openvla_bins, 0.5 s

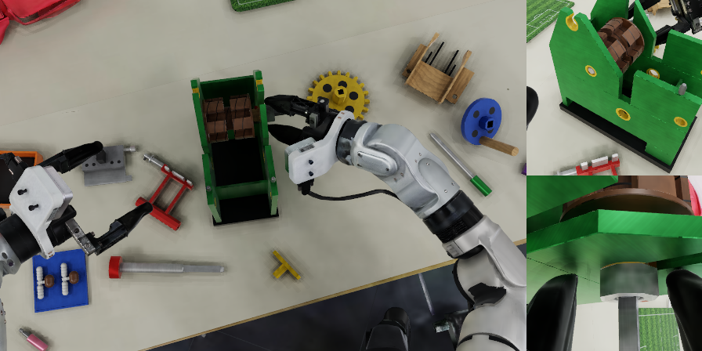R 15 -83 761, -84 -32 44, -8 -73 -68, 41. L -167 5 625, 72 -51 47, 64 74 -19, 81. Camera 835, 0 -25 -97

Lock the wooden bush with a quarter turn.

128 128 128 128 128 128 132 128 128 128 128 128 128 255
